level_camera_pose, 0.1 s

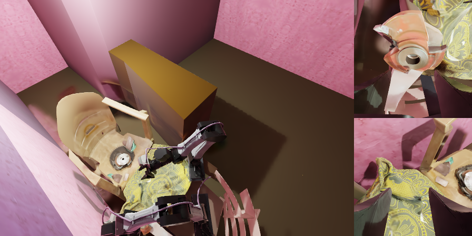R -204 998 317, -89 30 -34, -35 0 94, 52. L -194 1069 79, -5 98 17, 16 -16 98, 63. Camera 1327, 0 82 58, 100 0 0
R449750329411530466465500594052 L452767270495598517516484598063

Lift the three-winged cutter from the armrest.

R449749329411529466464500593051 L451769270496598518515483597062
